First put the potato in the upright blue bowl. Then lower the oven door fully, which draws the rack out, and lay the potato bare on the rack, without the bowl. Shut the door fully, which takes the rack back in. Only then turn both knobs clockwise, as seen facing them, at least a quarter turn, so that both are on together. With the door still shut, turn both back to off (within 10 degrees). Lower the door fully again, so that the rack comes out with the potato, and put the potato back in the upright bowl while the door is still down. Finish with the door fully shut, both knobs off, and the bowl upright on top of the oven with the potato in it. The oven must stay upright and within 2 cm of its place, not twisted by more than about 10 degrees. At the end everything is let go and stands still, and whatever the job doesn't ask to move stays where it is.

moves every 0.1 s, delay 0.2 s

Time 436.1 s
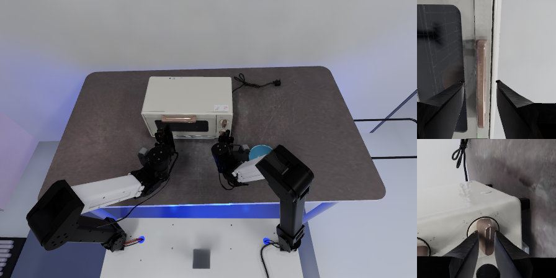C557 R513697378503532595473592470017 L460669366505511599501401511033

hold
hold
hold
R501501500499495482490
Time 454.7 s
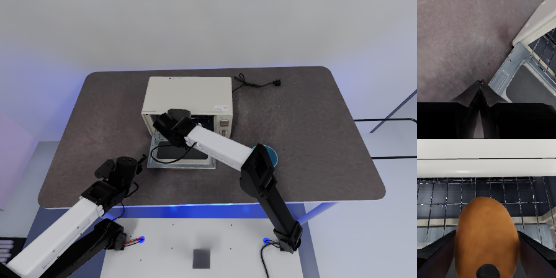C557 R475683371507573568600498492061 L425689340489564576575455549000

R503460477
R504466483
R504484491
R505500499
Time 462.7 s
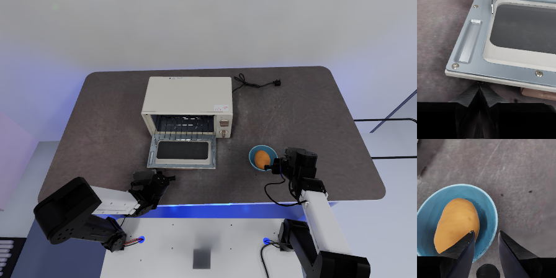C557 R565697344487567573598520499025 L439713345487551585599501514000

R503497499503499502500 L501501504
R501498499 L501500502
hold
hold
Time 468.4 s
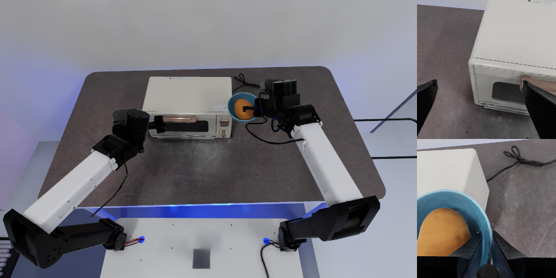C557 R536648379474565572596522515010 L437658368488551585599500514086

R485493514497499499490
R483497515497498499490
R478497519497497499490
R473497524497497499490
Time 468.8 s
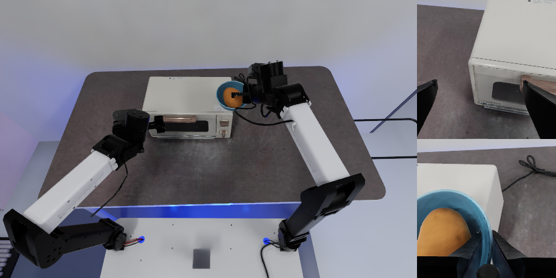C557 R529643385472566570596522518010 L437658368488551585599500514086

R481500516497498499490
R483507516497498499490
R479511519497497499490
R473515524497496499490
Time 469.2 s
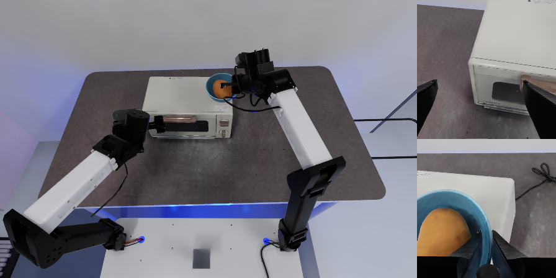C557 R520641394469567568595522522010 L437658368488551585599500514086

R480514516497497499490
R484519513497498499490
R484524515498498499490
R488530512
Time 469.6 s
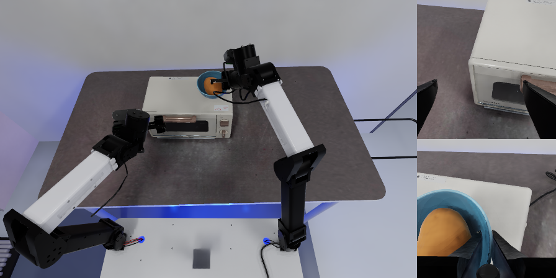C557 R511645401467568565594522525010 L437658368488551585599500514086

R494531506
R499516502
R500502502
R501501501500500500516
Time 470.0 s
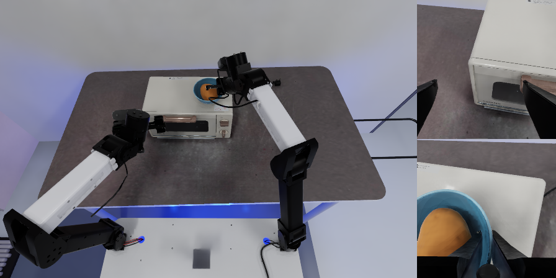C557 R508655403466570563594522526010 L437658368488551585599500514086

R501502501500500500516
R501502500500500499513
R501503500
R501504500
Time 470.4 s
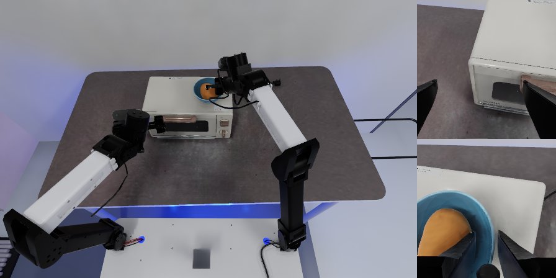C557 R508654404466568565594522526025 L437658368488551585599500514086

R501504500
R501504500
R504496493
R508487486
R512475480501500501518
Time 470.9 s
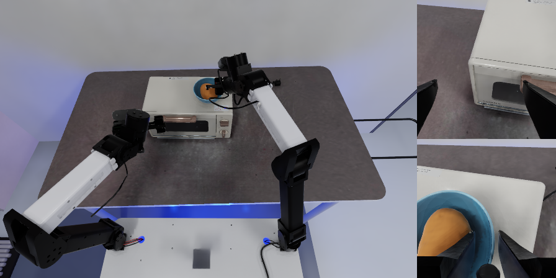C557 R508654403466569564594522526025 L437658368488551585599500514086

R513467477503500502518
R514462475506499504540
R513459474508499505540
R508472485507499504535
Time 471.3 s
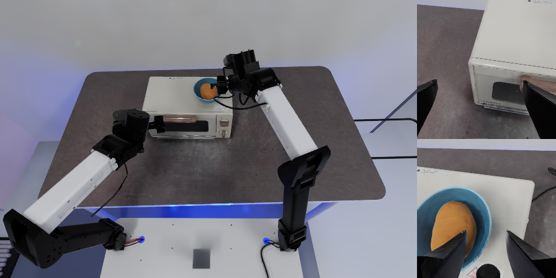C557 R513644395465567566594523526053 L437658368488551585599500514086

R502487495504499502516
R499500501501499500506
hold
hold
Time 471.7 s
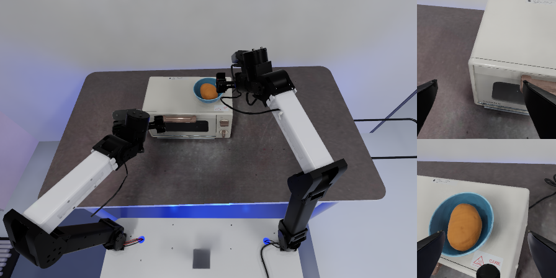C557 R515636391463561570593524528087 L437658368488551585599500514086

hold
hold
hold
hold
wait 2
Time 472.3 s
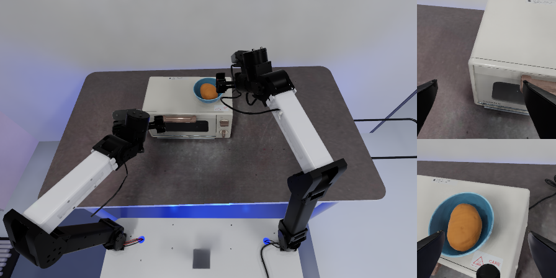C557 R515636391463561570593524529087 L437658368488551585599500514086

hold
hold
hold
hold
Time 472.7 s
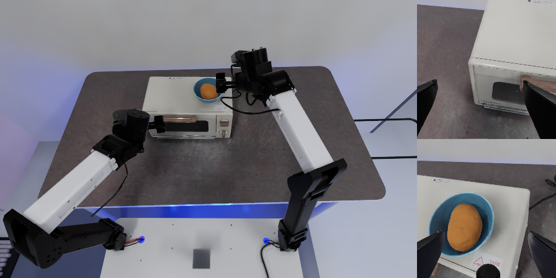C557 R515636391463561570593524529087 L437658368488551585599500514086

hold
hold
hold
hold
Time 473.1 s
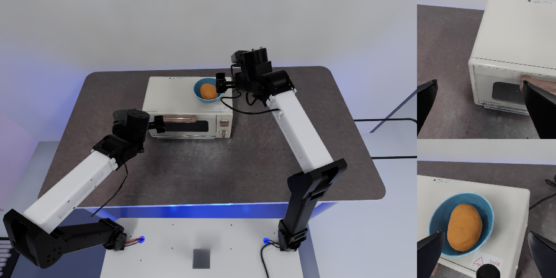C557 R515636391463561570593524529087 L437658368488551585599500514086

done
